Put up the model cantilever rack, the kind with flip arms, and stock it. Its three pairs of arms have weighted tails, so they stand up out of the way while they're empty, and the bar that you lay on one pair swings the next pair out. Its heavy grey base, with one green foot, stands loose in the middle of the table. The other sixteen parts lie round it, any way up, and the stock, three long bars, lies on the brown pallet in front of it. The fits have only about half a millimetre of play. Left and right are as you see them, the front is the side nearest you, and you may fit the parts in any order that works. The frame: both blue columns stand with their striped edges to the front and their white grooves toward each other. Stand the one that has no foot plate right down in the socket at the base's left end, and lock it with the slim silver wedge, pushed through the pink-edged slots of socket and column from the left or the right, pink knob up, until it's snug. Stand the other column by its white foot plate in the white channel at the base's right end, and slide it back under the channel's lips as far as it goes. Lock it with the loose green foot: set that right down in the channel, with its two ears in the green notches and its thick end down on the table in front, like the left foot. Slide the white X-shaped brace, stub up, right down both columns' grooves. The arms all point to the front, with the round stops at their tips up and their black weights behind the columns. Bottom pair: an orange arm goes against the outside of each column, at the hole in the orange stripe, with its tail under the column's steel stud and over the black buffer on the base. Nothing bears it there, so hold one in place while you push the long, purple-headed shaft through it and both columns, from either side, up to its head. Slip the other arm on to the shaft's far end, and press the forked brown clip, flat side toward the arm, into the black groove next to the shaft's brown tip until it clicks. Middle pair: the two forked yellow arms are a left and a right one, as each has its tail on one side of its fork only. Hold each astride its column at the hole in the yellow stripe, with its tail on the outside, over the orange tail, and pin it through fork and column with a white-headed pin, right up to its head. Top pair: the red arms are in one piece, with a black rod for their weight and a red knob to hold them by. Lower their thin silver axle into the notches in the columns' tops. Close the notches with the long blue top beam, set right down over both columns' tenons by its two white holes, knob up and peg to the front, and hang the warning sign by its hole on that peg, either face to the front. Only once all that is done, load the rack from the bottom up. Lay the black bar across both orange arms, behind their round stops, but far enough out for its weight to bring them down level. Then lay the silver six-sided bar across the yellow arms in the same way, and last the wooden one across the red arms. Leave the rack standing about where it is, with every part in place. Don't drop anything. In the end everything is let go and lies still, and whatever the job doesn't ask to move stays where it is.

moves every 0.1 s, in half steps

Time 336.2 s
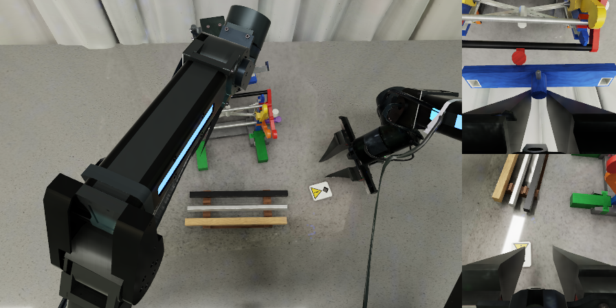C568 R552672311438578489478496597031 L495639346486583554402497479016

R436432540488510539482
R433436544488510541479
R431440546490512543487
R434450542490512541489
R440456540490510537500
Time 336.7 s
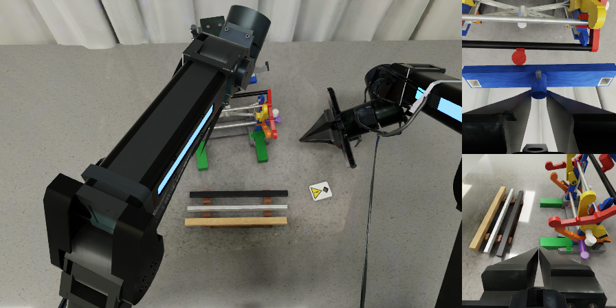C568 R539660322418557491486496599000 L495639346486583554402497479016

R455468532491508527500
R461476524492506523500
R464484523494506522500
R466488521496506522500
R472488519496506518500
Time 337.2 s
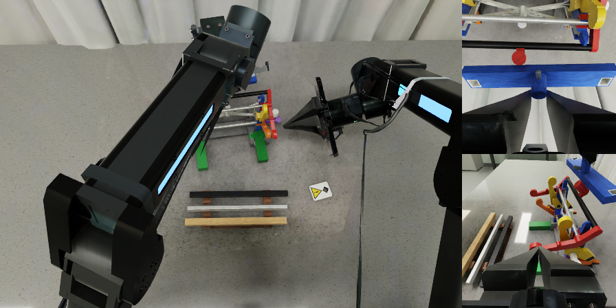C568 R530655328409541493492499600000 L495639346486583554402497479016

R483490514499504512500
R485496511499502510500
R483500508499502510500
R483502508497502510500
R483502508497502508500
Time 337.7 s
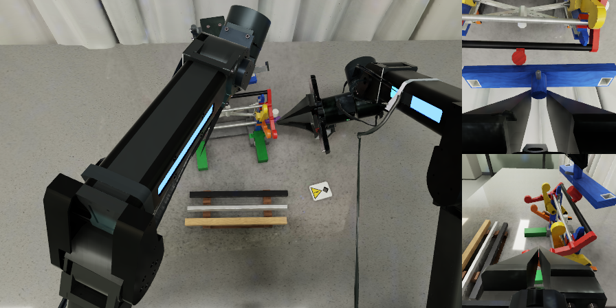C568 R526655331407536494493499600000 L495639346486583554402497479016

R483502508499502508500
R483502506499500508500
R489498505499500508500
R494496501
R498496502
